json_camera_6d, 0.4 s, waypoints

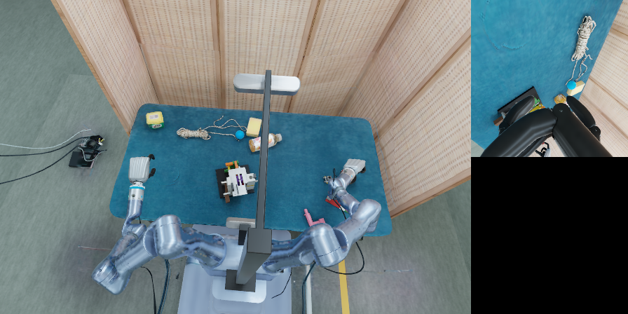R 586 90 1361, -3 46 89, 44 -79 43, 88, tips -41 83 131, -51 153 137, -52 87 95, -55 85 65, -70 83 53. L -365 33 1199, 50 -10 86, 0 -99 -12, 39, tips 23 97 120, 45 125 139, 38 76 82, 48 74 63, 62 70 51. Camera 1297, 2 -47 -88
{"right": {"position": [0.586, 0.090, 1.361], "rotation": [-0.896, -0.406, 0.180, 0.443, -0.789, 0.425], "gripper": 0.088, "thumb": [-0.041, 0.083, 0.131], "index": [-0.051, 0.153, 0.137], "middle": [-0.052, 0.087, 0.095], "ring": [-0.055, 0.085, 0.065], "little": [-0.070, 0.083, 0.053]}, "left": {"position": [-0.365, 0.033, 1.199], "rotation": [-0.868, -0.060, 0.493, 0.000, -0.993, -0.119], "gripper": 0.039, "thumb": [0.023, 0.097, 0.120], "index": [0.045, 0.125, 0.139], "middle": [0.038, 0.076, 0.082], "ring": [0.048, 0.074, 0.063], "little": [0.062, 0.070, 0.051]}}

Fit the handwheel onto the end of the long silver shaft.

{"right": {"position": [0.595, 0.104, 1.373], "rotation": [-0.896, -0.406, 0.180, 0.443, -0.788, 0.427], "gripper": 0.094, "thumb": [-0.041, 0.083, 0.131], "index": [-0.051, 0.153, 0.137], "middle": [-0.052, 0.087, 0.095], "ring": [-0.055, 0.085, 0.065], "little": [-0.070, 0.083, 0.053]}, "left": {"position": [-0.365, 0.032, 1.199], "rotation": [-0.868, -0.059, 0.493, 0.000, -0.993, -0.120], "gripper": 0.044, "thumb": [0.023, 0.098, 0.119], "index": [0.045, 0.124, 0.139], "middle": [0.038, 0.076, 0.082], "ring": [0.048, 0.074, 0.063], "little": [0.062, 0.070, 0.051]}}
